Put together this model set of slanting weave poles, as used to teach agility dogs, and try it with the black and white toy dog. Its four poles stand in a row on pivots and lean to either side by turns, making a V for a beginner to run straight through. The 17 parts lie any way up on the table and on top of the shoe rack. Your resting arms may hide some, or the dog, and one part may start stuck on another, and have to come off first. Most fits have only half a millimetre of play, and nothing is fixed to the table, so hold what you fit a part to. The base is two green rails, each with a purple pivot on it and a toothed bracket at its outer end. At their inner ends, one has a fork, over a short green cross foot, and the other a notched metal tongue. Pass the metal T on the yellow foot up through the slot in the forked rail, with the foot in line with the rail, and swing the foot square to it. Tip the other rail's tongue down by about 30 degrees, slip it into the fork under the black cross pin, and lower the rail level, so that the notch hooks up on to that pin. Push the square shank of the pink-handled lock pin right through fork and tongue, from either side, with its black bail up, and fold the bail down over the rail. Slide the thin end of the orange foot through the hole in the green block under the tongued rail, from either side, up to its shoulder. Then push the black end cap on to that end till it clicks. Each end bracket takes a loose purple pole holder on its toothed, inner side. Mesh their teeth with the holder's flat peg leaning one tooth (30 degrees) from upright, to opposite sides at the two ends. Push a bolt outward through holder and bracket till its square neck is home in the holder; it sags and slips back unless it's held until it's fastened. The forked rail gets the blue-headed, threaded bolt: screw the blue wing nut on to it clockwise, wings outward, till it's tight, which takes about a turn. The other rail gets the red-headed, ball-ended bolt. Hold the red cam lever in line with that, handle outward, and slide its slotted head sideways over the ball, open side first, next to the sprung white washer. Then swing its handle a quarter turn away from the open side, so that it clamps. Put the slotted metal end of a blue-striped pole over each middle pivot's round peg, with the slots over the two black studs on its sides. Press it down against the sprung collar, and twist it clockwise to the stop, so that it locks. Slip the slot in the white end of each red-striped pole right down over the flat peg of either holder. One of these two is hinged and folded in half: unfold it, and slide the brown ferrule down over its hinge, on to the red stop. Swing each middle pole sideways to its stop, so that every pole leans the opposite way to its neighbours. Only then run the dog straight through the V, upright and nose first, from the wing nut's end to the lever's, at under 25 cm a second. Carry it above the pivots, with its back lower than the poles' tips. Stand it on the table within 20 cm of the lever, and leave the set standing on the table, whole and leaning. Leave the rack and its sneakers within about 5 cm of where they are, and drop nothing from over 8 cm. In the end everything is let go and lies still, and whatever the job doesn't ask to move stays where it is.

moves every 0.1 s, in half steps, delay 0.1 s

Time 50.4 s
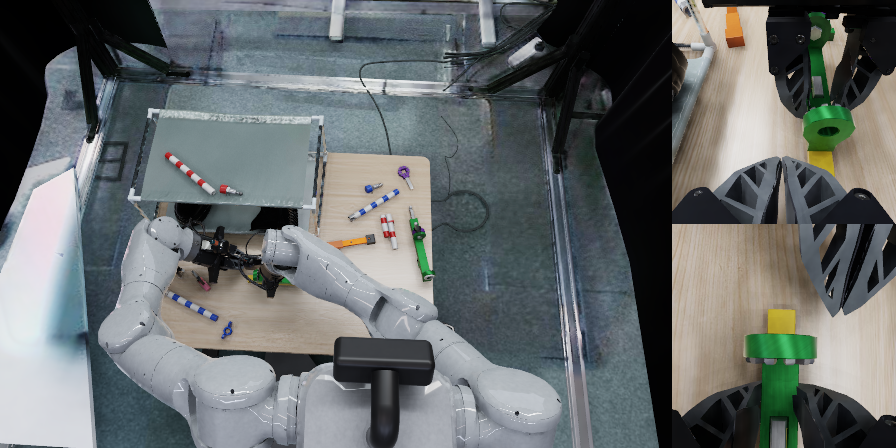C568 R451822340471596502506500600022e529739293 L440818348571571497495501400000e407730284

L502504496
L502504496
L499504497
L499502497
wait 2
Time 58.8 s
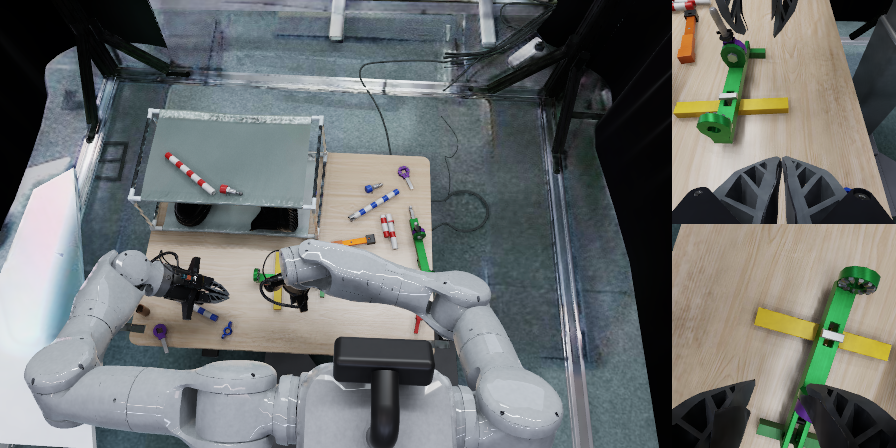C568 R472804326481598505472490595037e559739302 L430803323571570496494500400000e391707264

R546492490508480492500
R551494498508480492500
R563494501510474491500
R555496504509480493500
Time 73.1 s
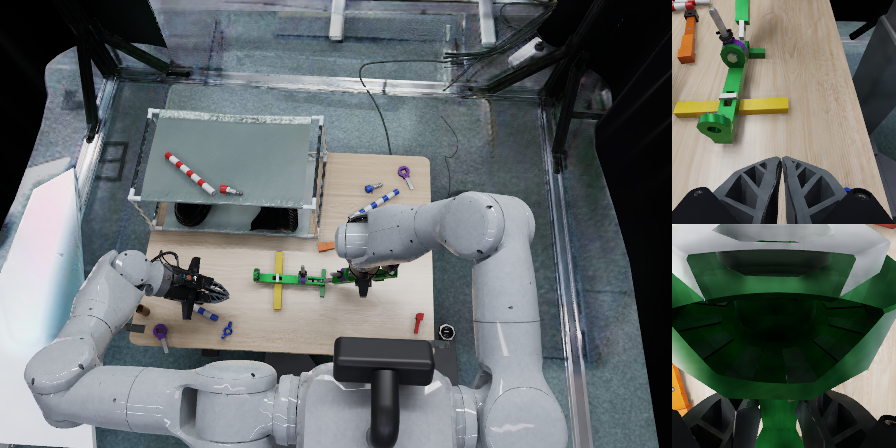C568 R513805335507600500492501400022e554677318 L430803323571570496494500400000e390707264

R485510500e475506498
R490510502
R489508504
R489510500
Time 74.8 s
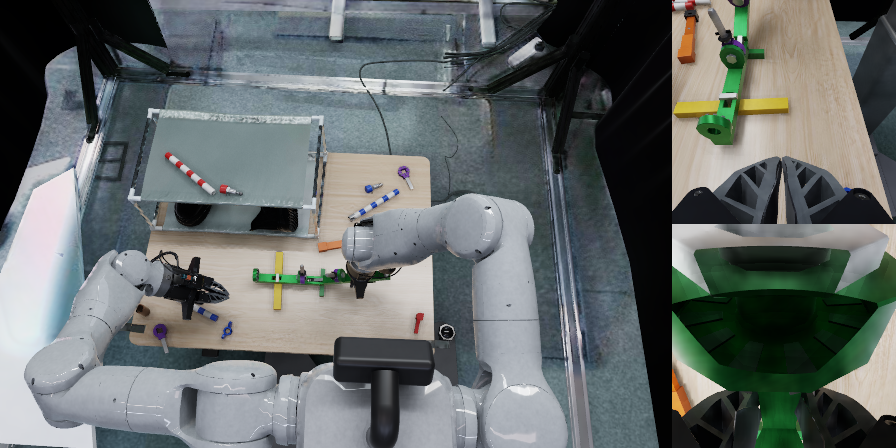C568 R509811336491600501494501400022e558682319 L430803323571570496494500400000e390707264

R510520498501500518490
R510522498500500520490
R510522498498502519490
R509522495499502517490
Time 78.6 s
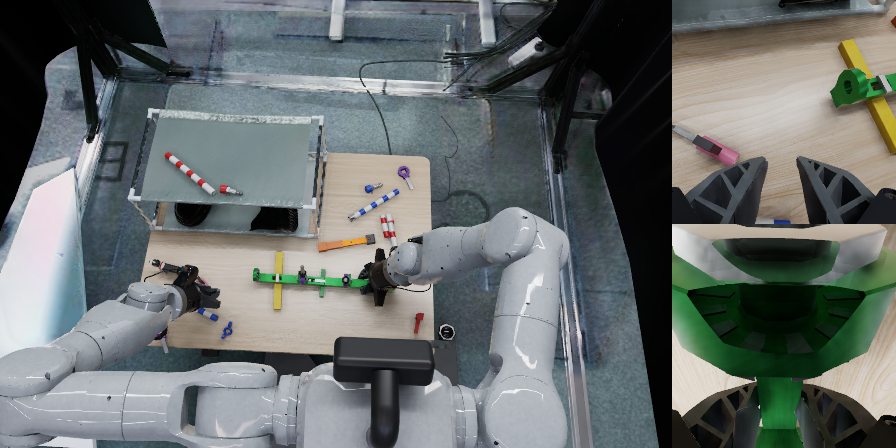C568 R511823336452588503493500400022e577697318 L419809329525588541596483476023e389688258

L494506504485446504506
L498506505487450505508
L495504511489452506505
L500504511489456504507
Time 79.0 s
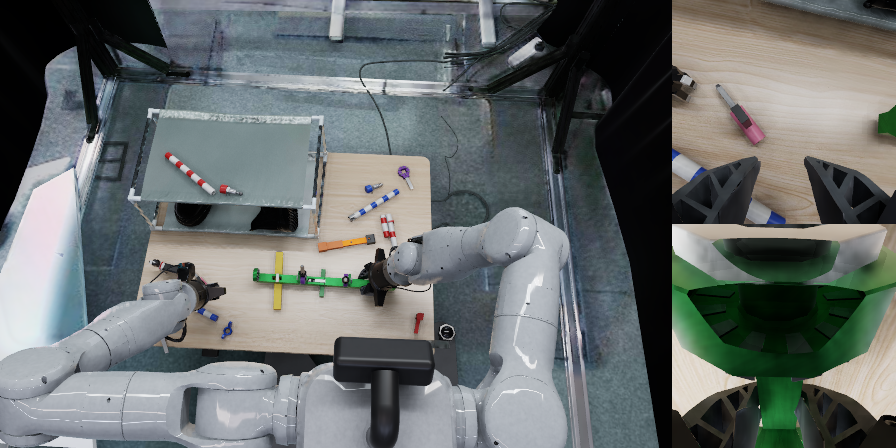C568 R511823336452588503493500400022e577697318 L416811329505593536598488517033e389691258

L497502512489458504505
L497502512490458502500
L496502514492458503500
L493502512491462505500
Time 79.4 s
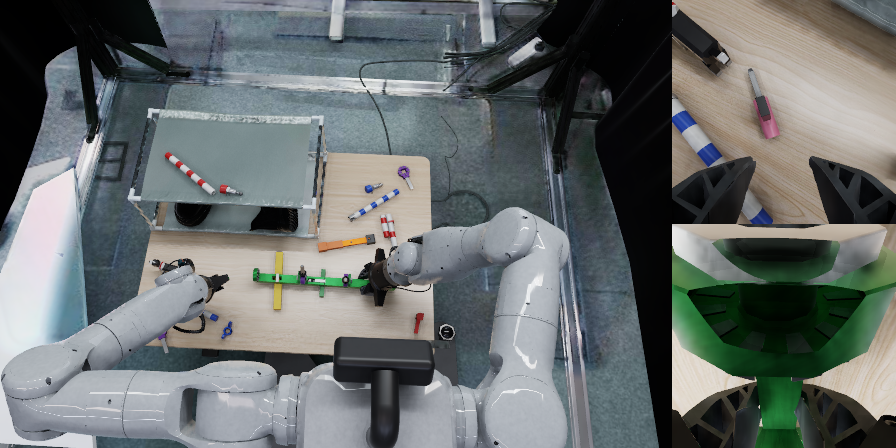C568 R511823336452588503493500400022e577697318 L414812330491596528588494548037e389697260

L495502511491464505500
L494502513494468504500
L495502511495472502500
L497500507497484501500
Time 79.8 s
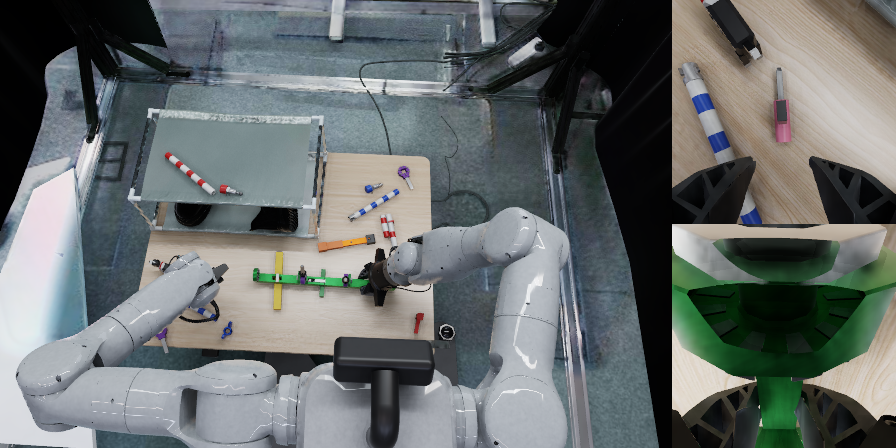C568 R511823336452588503493500400022e577697318 L412813331483597519574500567037e390704263

L499500506e502514496
Le501510494
hold
hold
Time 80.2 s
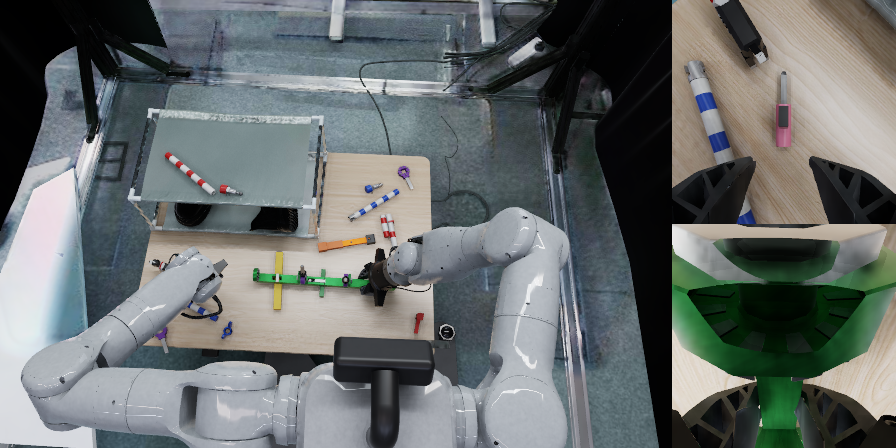C568 R511823336452588503493500400022e577697318 L412813332483597519573500569037e390706263

hold
hold
L498520505
L493538510
L494540508
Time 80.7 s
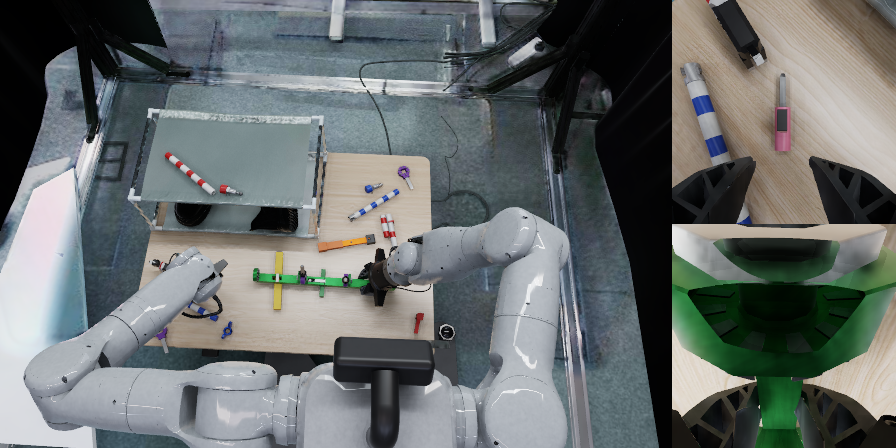C568 R511823336452588503493500400022e577697318 L412816334482597519573500568037e391709263

L494534504
L495528502
L495524502
L497520501
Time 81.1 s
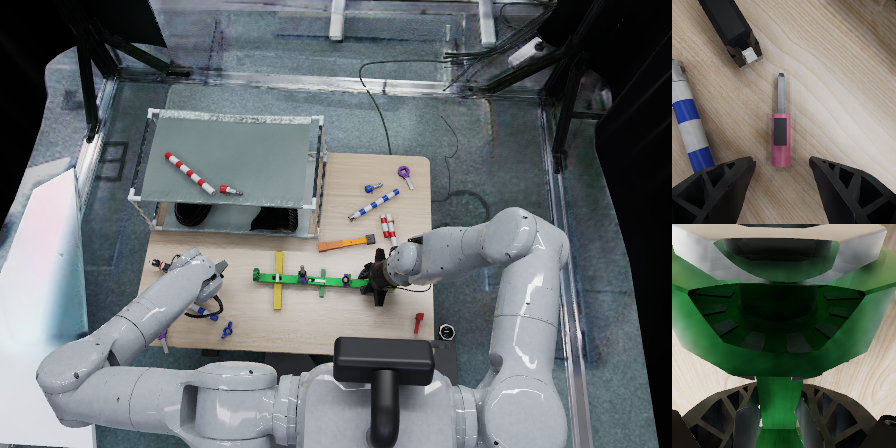C568 R511823336452588503493500400022e577697318 L411822335482597519573500569037e392714264

L499516502
L499512502
L497512501
L499512502
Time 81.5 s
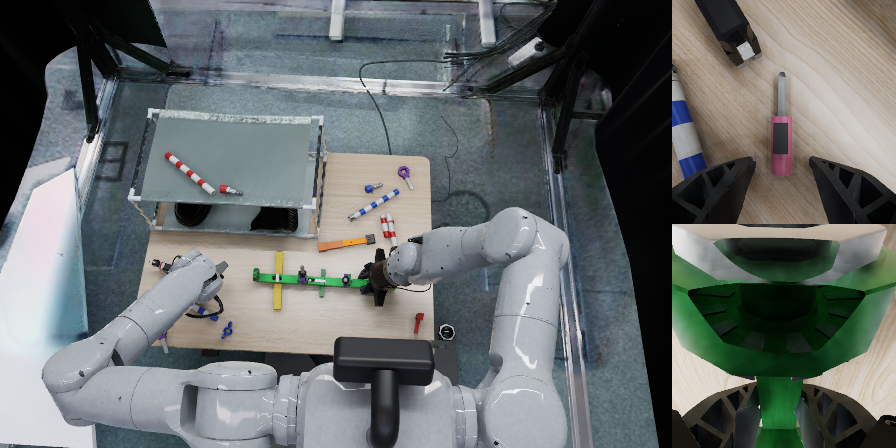C568 R511823336452588503493500400022e577697318 L410824335482597519573500569037e393716265

L500512500
L500508500
L500504500
hold
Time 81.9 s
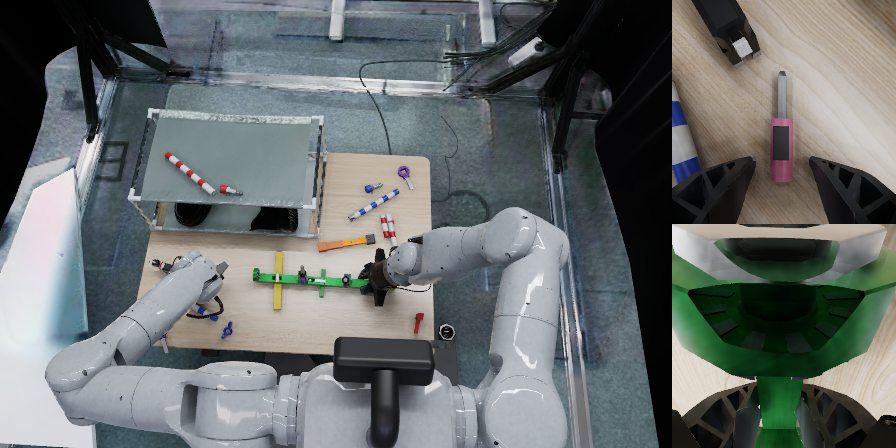C568 R511823336452588503493500400022e577697318 L410826335482597519573500569037e393717265

hold
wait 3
L500500500501500498469
L500500500501500498469
L496500498500500500482
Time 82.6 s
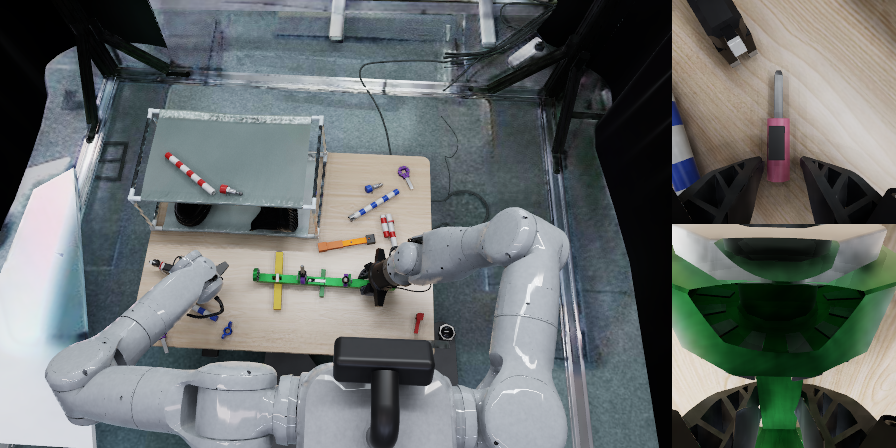C568 R511823336452588503493500400022e577697318 L410826335483597519573499568015e393717265

L499500497499500502493
L499500497499500502493
L501500498500500500493
hold
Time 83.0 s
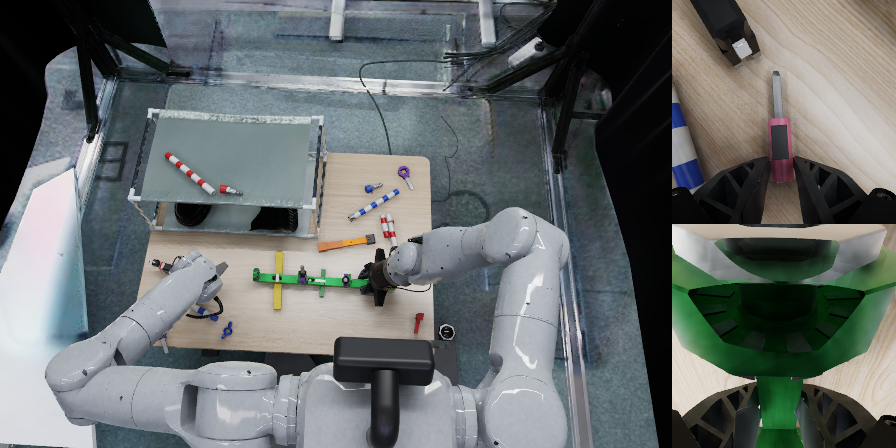C568 R511823336452588503493500400022e577697318 L410826335482597519573500568015e393716265

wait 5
L500474500
L500446500
L498430505
L499428506
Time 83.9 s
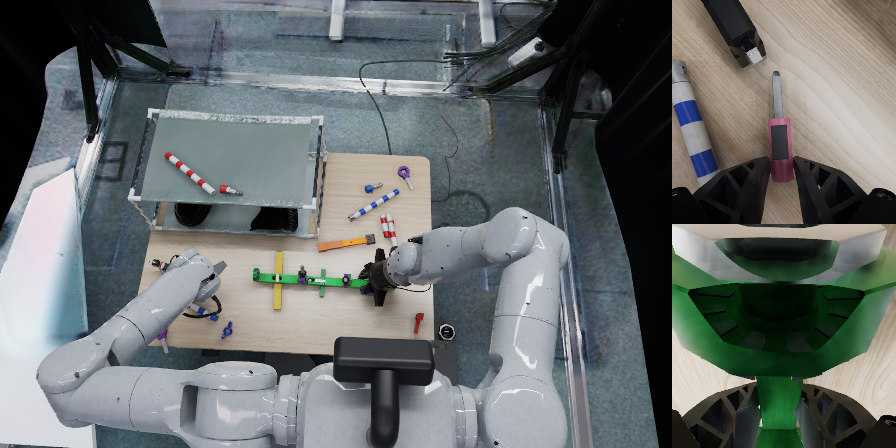C568 R511823336452588503493500400022e577697318 L410818334483597518573500569015e391711264

L501428507
L501428507
L529446499502508501490
L555462489502518501490
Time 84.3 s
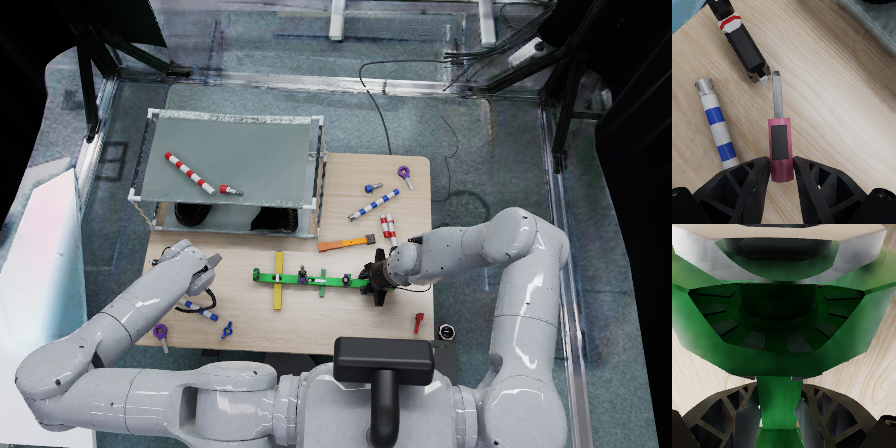C568 R511823336452588503493500400022e577697318 L411805334482597519574501568015e390703262

L555478489501516498490
L552492486501518498490
L560500483502522501490
L573504473500526500490
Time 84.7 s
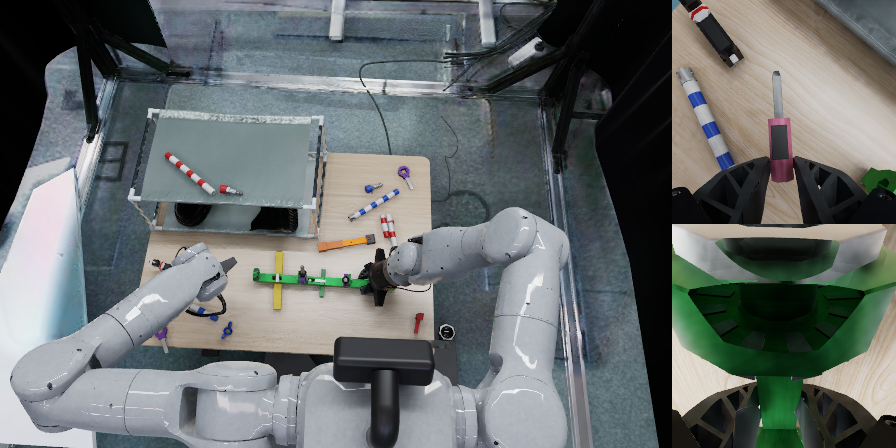C568 R511823336452588503493500400022e577697318 L423803331485596522583500556015e389702262

L547504481501516498490
L545504482501516498490
L554504480502522501490
L574504471500526500490
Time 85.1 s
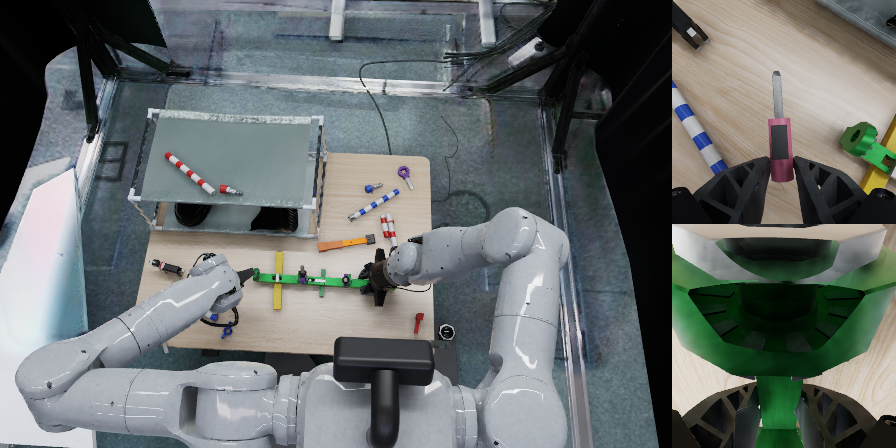C568 R511823336452588503493500400022e577697318 L434803327489596525590499544015e390705262

L574504471498526499490
L573504473499528497490
L572506475501526498490
L571506472500526500490e515552496
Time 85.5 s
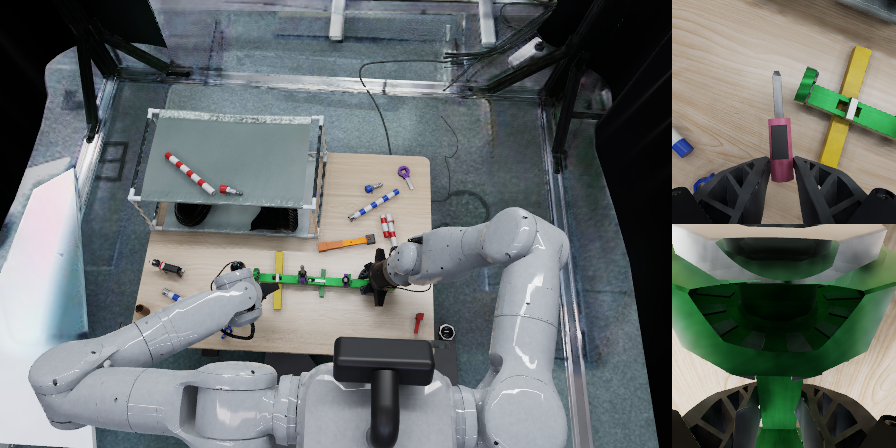C568 R511823336452588503493500400022e577697318 L448804322493596527596499527015e392712263

L574504471501526498490e518556495
L573502473501524498490
L573504473501526498490
L575506474501526498490
